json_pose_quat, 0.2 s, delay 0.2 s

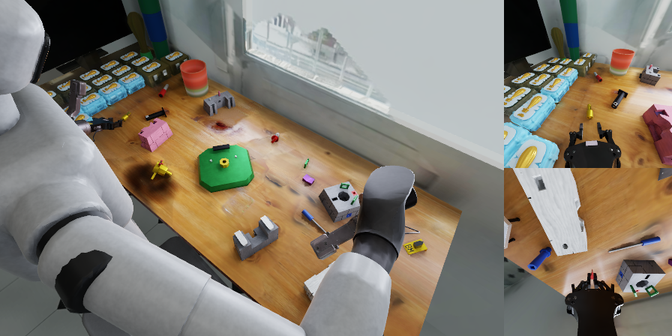R 451 -464 66, 16 -6 -99, 43 90 2, 7. L 253 487 34, 78 36 -51, 42 -91 0, 37. Camera 49 -447 735, 45 43 -78, 69 -73 0
{"right": {"position": [0.451, -0.464, 0.066], "rotation": [0.086, 0.222, 0.971, -0.009], "gripper": 0.007}, "left": {"position": [0.253, 0.487, 0.034], "rotation": [0.105, -0.848, -0.185, -0.485], "gripper": 0.037}}

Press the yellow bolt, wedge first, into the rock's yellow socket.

{"right": {"gripper": 0.000}, "left": {"position": [0.264, 0.491, 0.031], "rotation": [0.104, -0.846, -0.190, -0.488]}}
